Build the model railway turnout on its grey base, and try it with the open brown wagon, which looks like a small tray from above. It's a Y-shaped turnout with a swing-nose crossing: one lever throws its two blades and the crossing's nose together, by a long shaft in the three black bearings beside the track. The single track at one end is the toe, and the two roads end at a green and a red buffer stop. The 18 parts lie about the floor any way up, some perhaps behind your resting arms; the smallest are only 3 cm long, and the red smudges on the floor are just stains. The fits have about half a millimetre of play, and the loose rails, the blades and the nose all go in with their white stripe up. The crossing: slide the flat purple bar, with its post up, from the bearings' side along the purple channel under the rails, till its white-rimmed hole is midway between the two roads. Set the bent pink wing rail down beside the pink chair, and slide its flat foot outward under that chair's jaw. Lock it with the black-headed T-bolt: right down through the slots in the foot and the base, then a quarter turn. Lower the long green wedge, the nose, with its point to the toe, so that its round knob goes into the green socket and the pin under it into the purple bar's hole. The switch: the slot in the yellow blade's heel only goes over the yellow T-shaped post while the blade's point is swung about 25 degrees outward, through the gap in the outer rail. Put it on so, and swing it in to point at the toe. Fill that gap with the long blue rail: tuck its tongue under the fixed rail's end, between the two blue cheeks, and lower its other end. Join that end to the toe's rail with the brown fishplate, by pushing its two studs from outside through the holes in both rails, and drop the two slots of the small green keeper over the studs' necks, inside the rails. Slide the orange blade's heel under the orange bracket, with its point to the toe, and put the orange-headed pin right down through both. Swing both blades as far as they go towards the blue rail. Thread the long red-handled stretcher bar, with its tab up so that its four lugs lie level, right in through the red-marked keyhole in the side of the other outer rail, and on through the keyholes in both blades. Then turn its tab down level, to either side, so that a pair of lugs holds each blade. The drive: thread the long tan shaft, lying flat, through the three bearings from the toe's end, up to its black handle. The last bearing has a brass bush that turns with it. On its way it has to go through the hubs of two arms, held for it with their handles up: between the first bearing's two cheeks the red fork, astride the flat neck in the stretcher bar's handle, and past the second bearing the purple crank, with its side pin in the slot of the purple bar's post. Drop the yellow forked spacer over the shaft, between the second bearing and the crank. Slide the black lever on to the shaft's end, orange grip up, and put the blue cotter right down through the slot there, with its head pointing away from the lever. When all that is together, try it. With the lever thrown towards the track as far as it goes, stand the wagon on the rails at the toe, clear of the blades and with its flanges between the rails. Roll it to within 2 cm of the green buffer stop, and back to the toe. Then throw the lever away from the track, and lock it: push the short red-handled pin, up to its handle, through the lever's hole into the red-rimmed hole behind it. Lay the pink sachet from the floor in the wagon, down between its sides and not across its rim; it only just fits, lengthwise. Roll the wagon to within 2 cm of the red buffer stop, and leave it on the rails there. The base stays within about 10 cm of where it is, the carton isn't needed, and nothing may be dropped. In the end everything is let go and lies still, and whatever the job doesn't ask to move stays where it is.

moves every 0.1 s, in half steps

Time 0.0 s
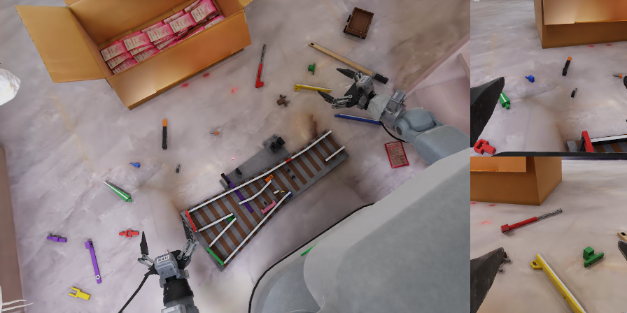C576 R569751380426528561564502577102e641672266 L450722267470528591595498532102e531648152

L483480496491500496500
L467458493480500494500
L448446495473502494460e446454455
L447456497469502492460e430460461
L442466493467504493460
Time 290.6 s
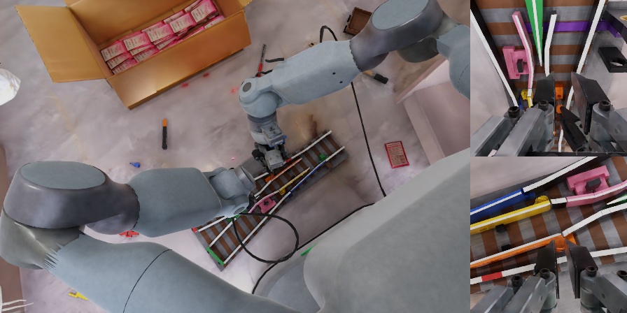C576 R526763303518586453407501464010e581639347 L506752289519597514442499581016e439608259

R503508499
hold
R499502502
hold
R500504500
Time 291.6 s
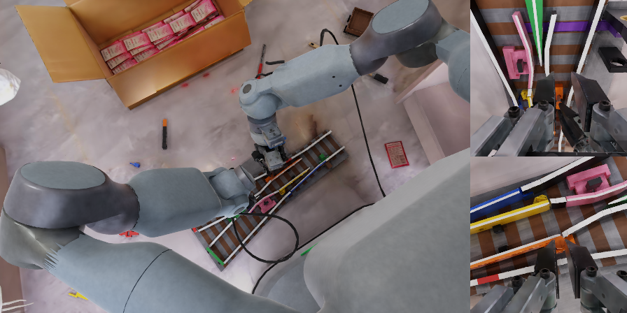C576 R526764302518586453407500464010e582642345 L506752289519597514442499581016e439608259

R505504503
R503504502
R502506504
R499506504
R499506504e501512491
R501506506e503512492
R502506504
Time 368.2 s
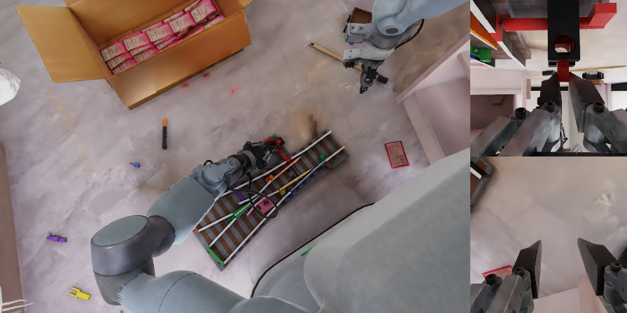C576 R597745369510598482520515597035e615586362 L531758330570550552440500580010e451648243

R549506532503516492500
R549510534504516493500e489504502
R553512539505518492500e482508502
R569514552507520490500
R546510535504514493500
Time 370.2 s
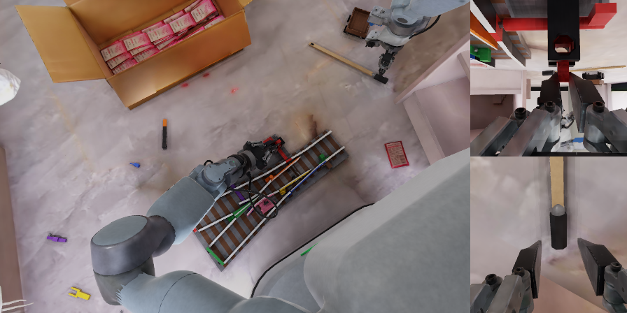C576 R623762392516598488552501586035e610605362 L531758330570550552440500580010e451648243

R501504503e491504499
Re490502501
R503500502
R503500502
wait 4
R503516499
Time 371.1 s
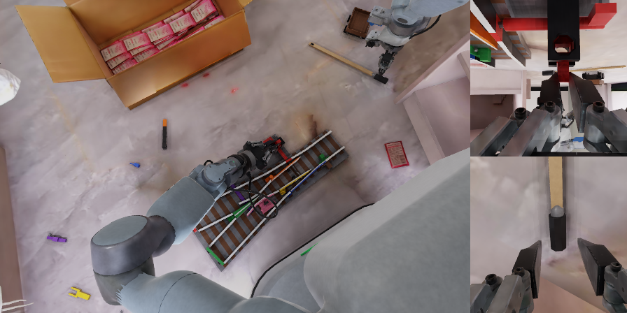C576 R623762392516598489552501585035e608606362 L531758330570550552440500580010e451648243

R506532499
R504524498
R501522498
R499522502
R501524498502500501500
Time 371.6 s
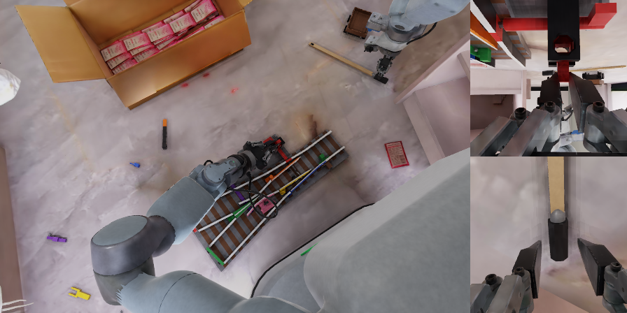C576 R624769391516598489552501585035e608612361 L531758330570550552440500580010e451648243

R500516500
R500514500
R500514500
R500512500
R500512500
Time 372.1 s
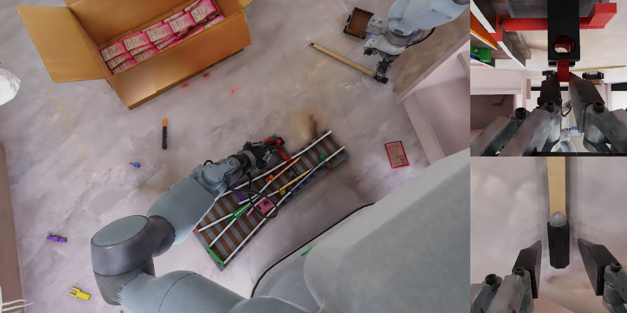C576 R625772391516598489552501585035e608616360 L531758330570550552440500580010e451648243

R497514501
R497512501
R497506501
hold
hold
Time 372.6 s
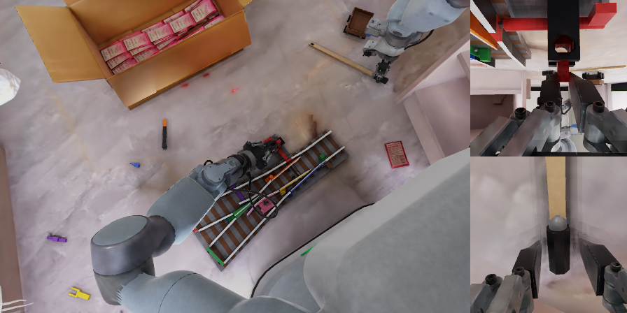C576 R625774391516598489552501585035e608618360 L531758330570550552440500580010e451648243

hold
R497500501500500500464
R498500499500500500464
R500500500500500500475
R500500500500500500481
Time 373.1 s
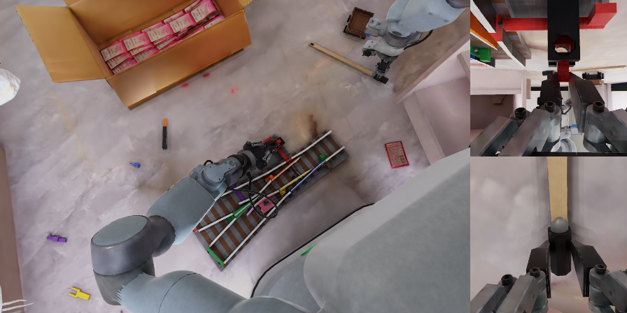C576 R624774391516598489552501585020e607617360 L531758330570550552440500580010e451648243

R500500500500500500481
R501500498500500500481
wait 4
R487496491500484500490
R470492483500466500490
R459490476499460502490
R461488475497460501490
R469488475498460499490
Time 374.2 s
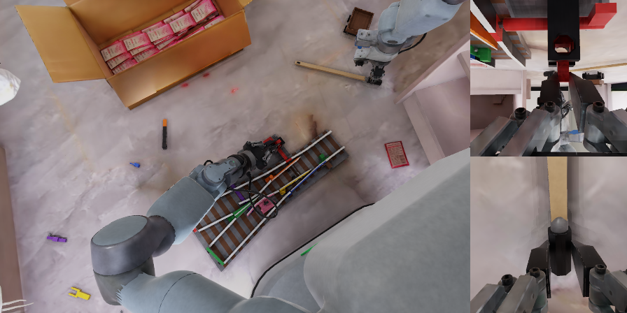C576 R617772387517598494524501597020e601612361 L531758330570550552440500580010e451648243

R465488477500460500490
R466486475498462499490
R466486475498462499490
R465488477500460500490e484478502
R466488475500460500490e489478502
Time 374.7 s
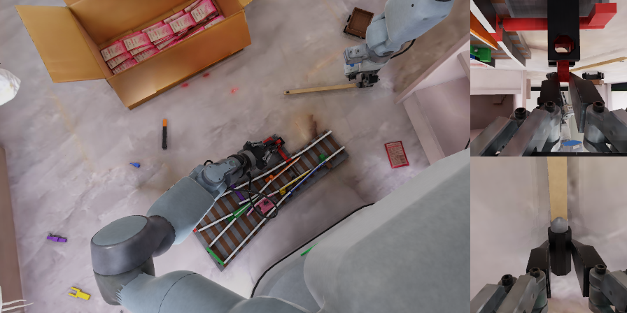C576 R608769382518598501488501599020e593606362 L531758330570550552440500580010e451648243

R463488473499462502490
R460488477498460499490
R468490479498464499490
R475490484500470500490e491488499
R483492489501476498490e503488502
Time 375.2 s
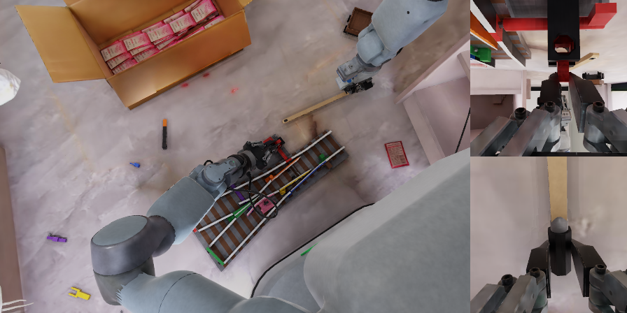C576 R599767377517598506457502590020e587603361 L531758330570550552440500580010e451648243

R488496492500488500490
R487496494500490500490
R488494497500488500490
R487494494500486500490e503494502
R491496496500486500490e508494503
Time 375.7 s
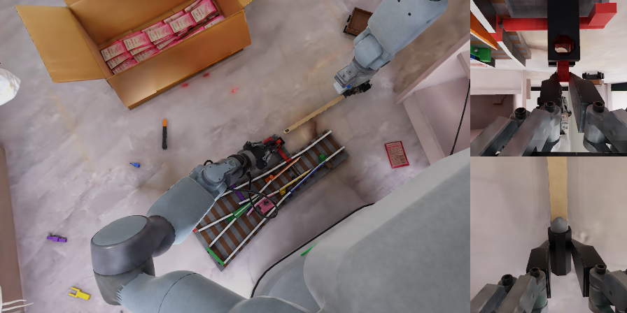C576 R596766375516598507447502585020e587601361 L531758330570550552440500580010e451648243

R487496494500488500490
R488496497502488501490
R494496498502492501490
R503498499
R503498502
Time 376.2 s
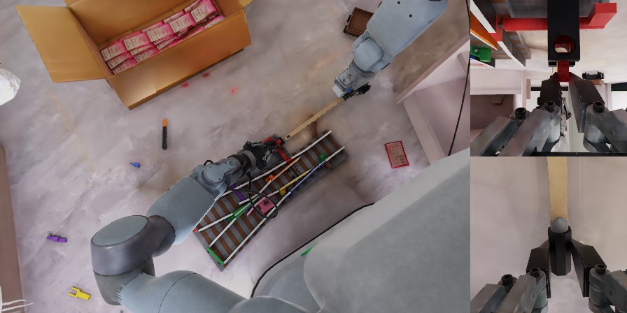C576 R594766374515599509442502581020e586601361 L531758330570550552440500580010e451648243

R502498504
R502498504
R502500504
R502500504
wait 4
R497498501
R495498497
R492498495
R490500493497500501490
R490500493e517498504
R491498496e519498503
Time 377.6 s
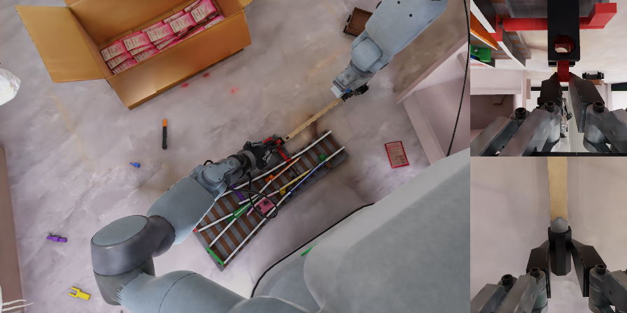C576 R593765373515599508441502581020e587601361 L531758330570550552440500580010e451648243

R495498497
R496500495
hold
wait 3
R499498494499502502490
R498496492
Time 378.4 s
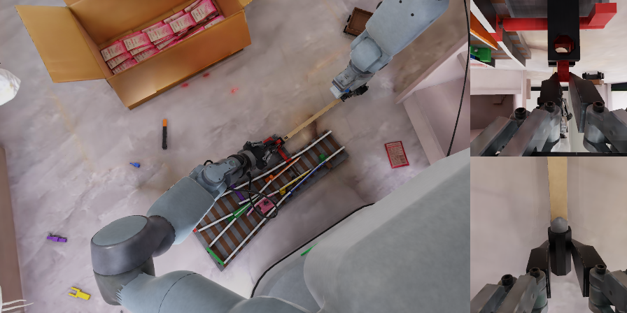C576 R592765373514599508442502581020e588600362 L531758330570550552440500580010e451648243

R497498493
R497498498
R497500501
hold
R496500499
R492500497
R489500495
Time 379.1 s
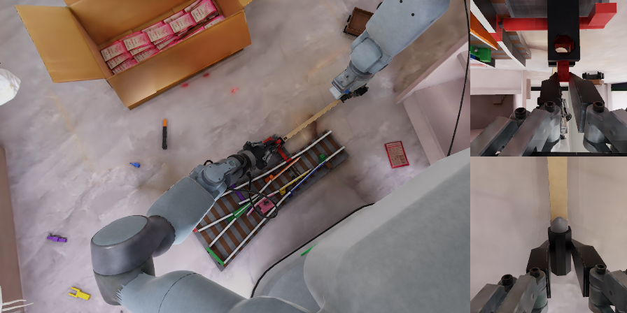C576 R591765372514599508442502582020e588600362 L531758330570550552440500580010e451648243

R489500495
R489500495
R490500493
R492500495
R492500497
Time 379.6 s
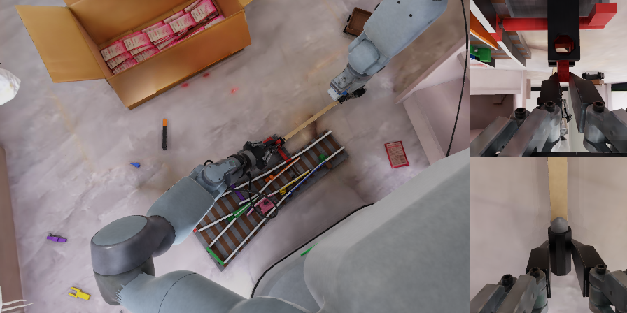C576 R590765371514599508442502582020e587600362 L531758330570550552440500580010e451648243

R496500499
R496500499
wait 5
R497500498
R494500498
R496500499
hold
R500500500
R499500497
R497500498
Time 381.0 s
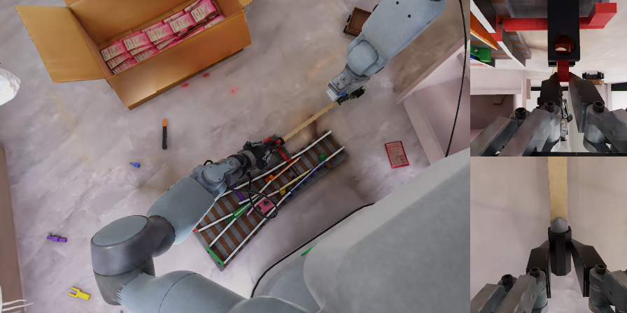C576 R589765370514599508442502581020e587600362 L531758330570550552440500580010e451648243

hold
R497500501
R497500501
R496500499
R497502498
hold
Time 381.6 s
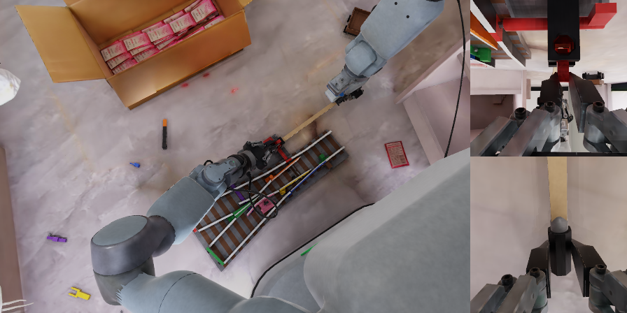C576 R588765369514599507442502581020e586600361 L531758330570550552440500580010e451648243

R499500497
R498500499
R498498499
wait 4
R497500498
R492502495
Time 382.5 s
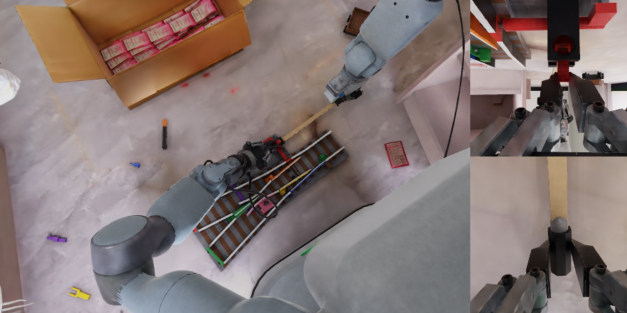C576 R587765369514599508442502581020e586600361 L531758330570550552440500580010e451648243

R488502492
R487502491
R488502492
R488500492
R489500491
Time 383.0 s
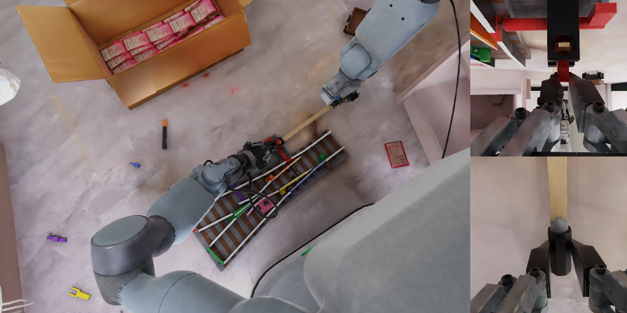C576 R584765367514599508442502581020e584600361 L531758330570550552440500580010e451648243

R489500491
R493502496
R497502498
hold
hold
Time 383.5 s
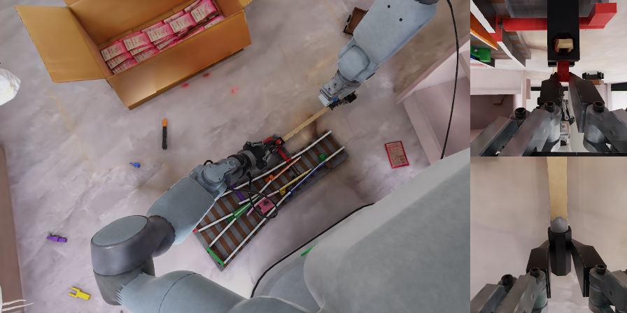C576 R583765366514599507442502581020e584600361 L531758330570550552440500580010e451648243

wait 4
L500500500500500500514
L500500500500500500512
L500500500500500500510
hold
hold
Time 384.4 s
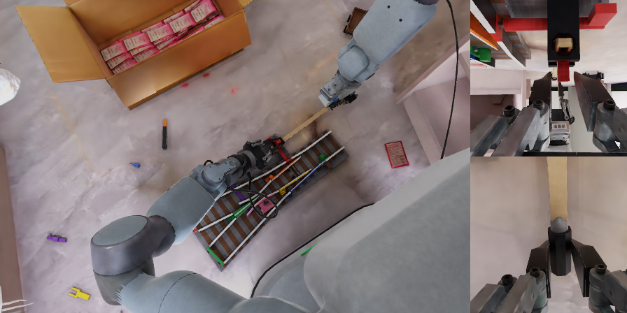C576 R583765366514599508442502581020e584601361 L531758330570550552440500580021e451648243

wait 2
L494484494
L486470489
L482462488
L486460489
L495476492e486490477
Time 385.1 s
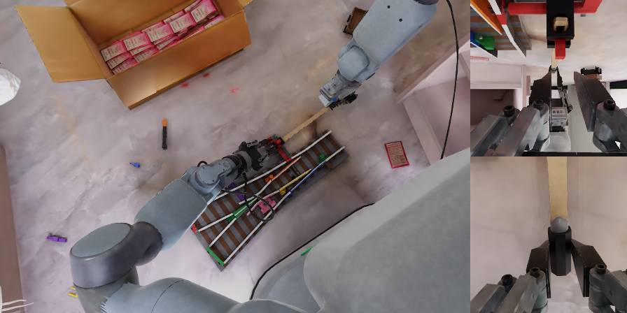C576 R583765366514599508442502581020e584601361 L528751328569550552440499580021e446643239

L502490497e497502486
L504498501
hold
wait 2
R497500498 L489492495497504515500
R493500496 L480482490492508531500
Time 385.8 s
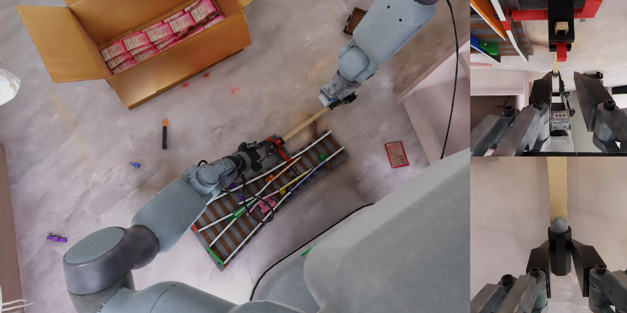C576 R583765366514599508442502581020e584601361 L526751326566557549442497581021e444641237

R488500490 L464466486492510535505
R481500485 L455464478491512532505
R483500486 L467478481495508518500
R483500486 L467482481497506515500
R482500484e506504502 L450490467494506520500
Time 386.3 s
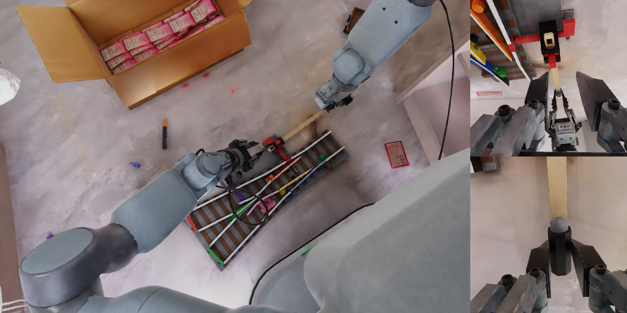C576 R579765364514599508442502581020e582601360 L515746321554573541449490585025e436628236

R477500480e506504502 L434486469494508524500
R478500479 L438486471494508520500
R480500480 L438488471495506518500
R479500481 L433492468494506520500
R485500486 L459492478497504512500
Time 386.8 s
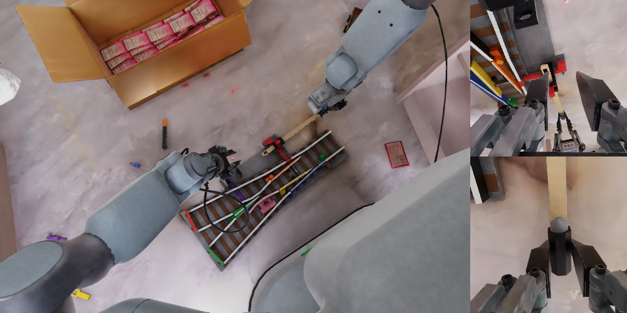C576 R575765361514599508442502581020e581602360 L498744314542584535456485589025e432618231

R485500486 L458492480498504511500
R482500484 L446496470496504514500
R477500480e503506499 L430496469495504518500
R485500486e506504502 L458496480497504512500e492464505
R487500484 L458496480496502509500e493462507
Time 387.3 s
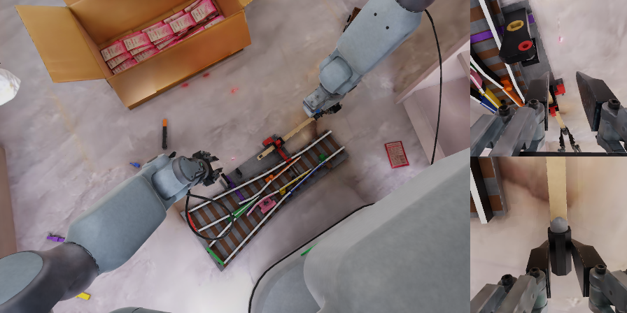C576 R571765358514599508442501581020e581603360 L485743308533589531460483590025e430611228

R487500484 L446496472496506514500
R480500480 L431496467495506516500
R484500485 L455498478496502509500
R484500485 L454498479498502511500e497468505
R484500485 L444500473496504514500e495460508
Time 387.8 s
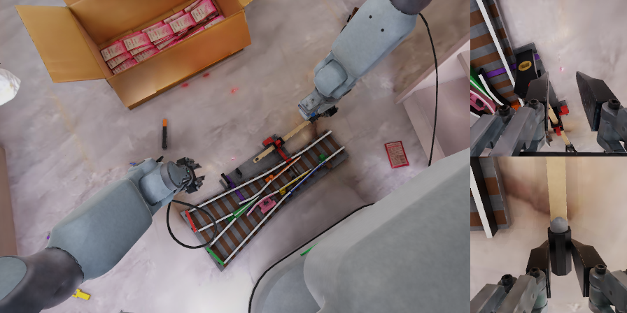C576 R567765355514599508442502581020e579603359 L472742302524593527465482592025e428604227

R479500481 L431498467495504516500
R485500486 L455498478498504511500
R485500486 L453500477498502511500e499470509
R483500482 L445500471497504512500e499462516
R477500480 L431500467495506516500
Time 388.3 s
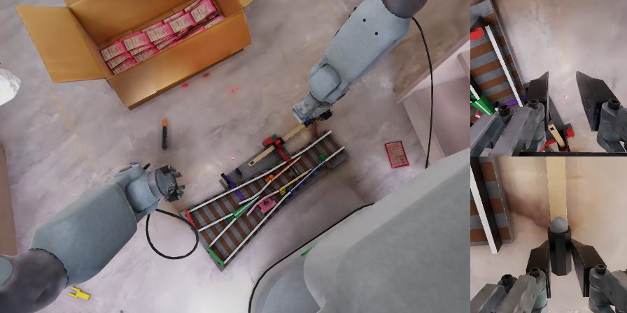C576 R563765352514599508442502582020e577604359 L458742295514596523471482594025e428596228

R484500485 L452502478496504509500
R489500488 L447502480498502511500
R490500489 L434502474496502514500e502466523
R485500486 L424502467495502516500e504458531
R490500489 L444500480497504512500
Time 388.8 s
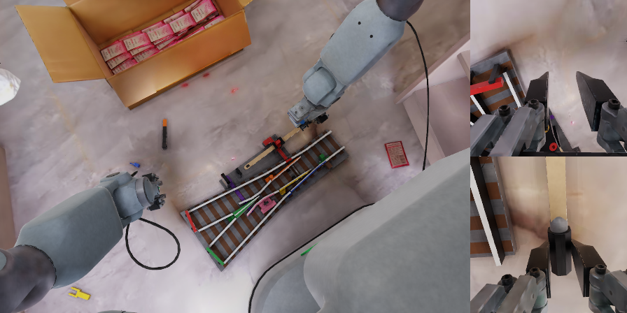C576 R560765350514599508442502581020e575604358 L445743289505598520475482595025e428590231

R494500491 L444502476497502512500
R495500492 L436504473496504514500e505476525
R492500490 L423504469496502517500e508470536
R494500491 L443502477497502512500
R498500496 L446502477495502511500
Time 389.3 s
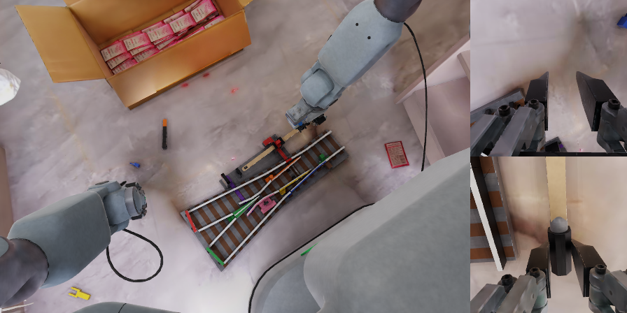C576 R559765349514599508442502581020e574605358 L432744283496598517479482596025e429585235

L437502476496504514500e509484534
L423504471496504517500e511482545
L444502476497504512500
L444504473497504512500
L435506475495504516500e512496541
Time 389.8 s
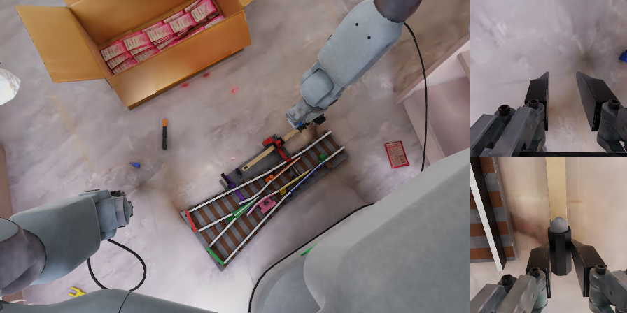C576 R559765349514599508442502581020e574605358 L418745277486598515484483597025e431583241

L423508469494504517500e516498553
L448504478495504511500
L445506471496502514500
L436508473496504517500
L428510468495506518500e509518530
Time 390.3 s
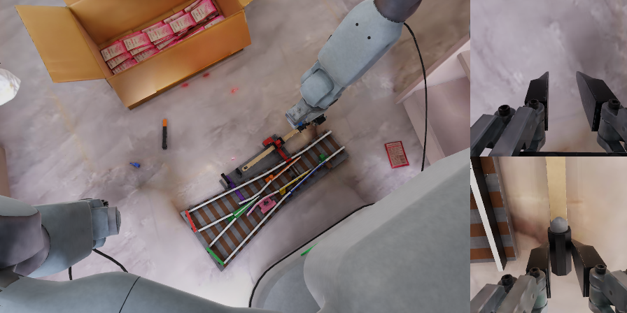C576 R559765349514599508442502581020e574605358 L403747270474596512489485598025e432585247

L448506478497504512500e510512533
L448508478494504513500
L436512473494504517500
L427514469494506520500
L449510479496504514500
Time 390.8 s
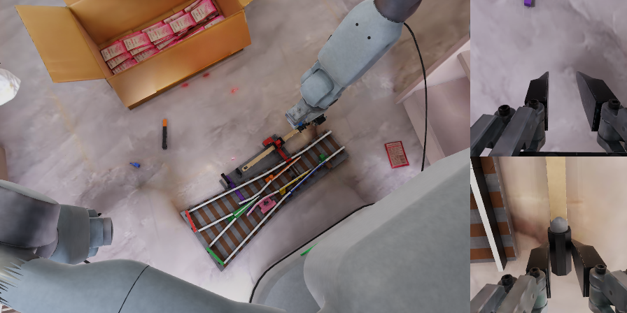C576 R559765349514599508442502581020e574605358 L390749264462592509495488599025e434591252

L449512479496504517500
L439518480496508521500
L433524471492508523500e510554521
L456514483495504516500e510536518
L463516488495506516500
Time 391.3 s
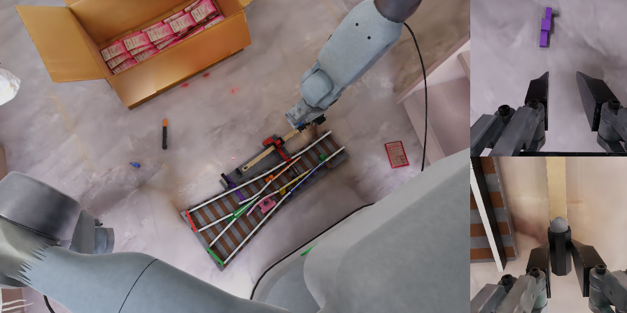C576 R559765349514599508442502581020e574605358 L377754258449586507501492600025e435600255

L458520487494506520500
L462524485495506518500
L471520493497506515500
L476518496497504515500
L487518501496504514500
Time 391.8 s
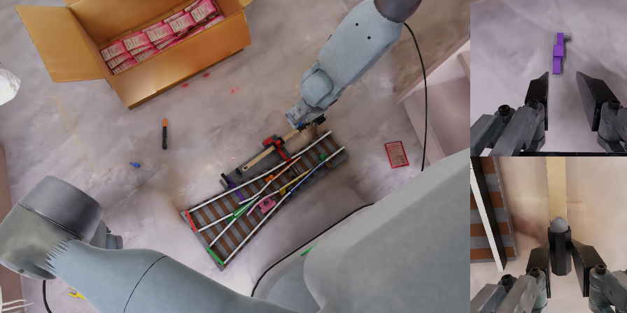C576 R559765349514599508442502581020e574605358 L370758255437577506505497600025e438611256

L492518505497504512500
L492514505498504511500
L492514502499504509500
L492512502499504509500
L492512502499504509500
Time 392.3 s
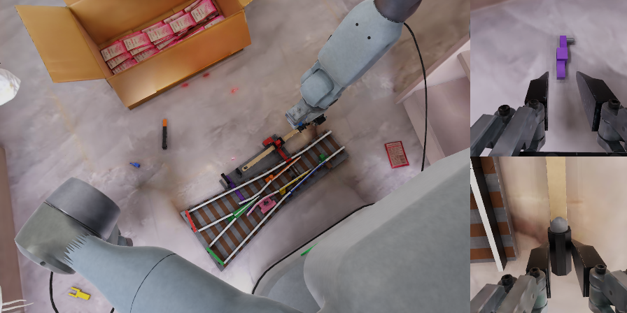C576 R559765349514599508442502581020e574605358 L368762254431572506508500600025e440619257

L494510506498502506500
L496504507e510512511
L496498509
L497498505
L496498502
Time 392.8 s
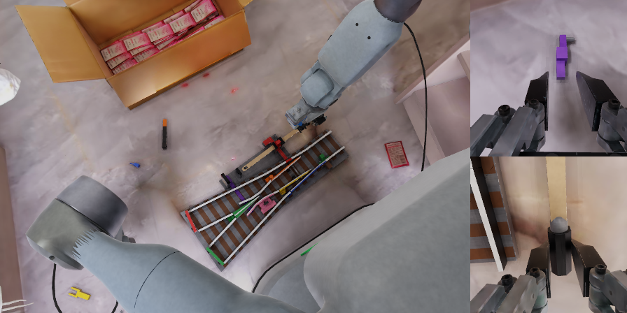C576 R559765349514599508442502581020e574605358 L368763254430571506509500600025e442621258

L497498505
L497498505
L497498505
L497498505
L497498505
L496498502
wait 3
R501500498497502501490
R501502498
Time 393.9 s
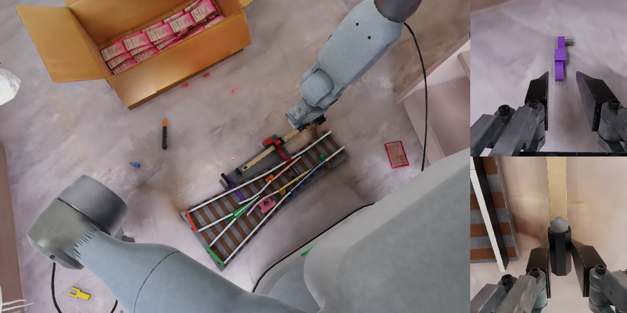C576 R559765349514599507442503582020e574605358 L368763255429571506509500600025e442621258

R496500499
R491500496
R489500495
R487500494
R491500496
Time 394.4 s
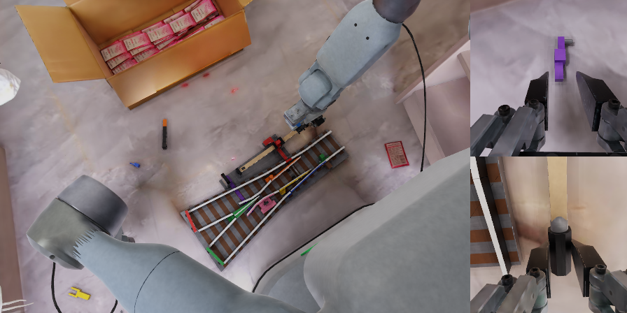C576 R557765347514599506443503582020e574605357 L368763255429571506509500600025e442621258

R489502498
R491502499
R489500498
R491500499
R491500499
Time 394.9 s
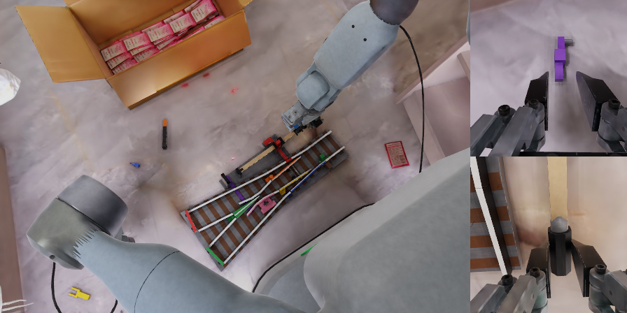C576 R556765346514599506443503582020e573605357 L368763255429571506509500600025e442621258

R493500500
R493500500
R494500501
R494500501
R494500501
hold
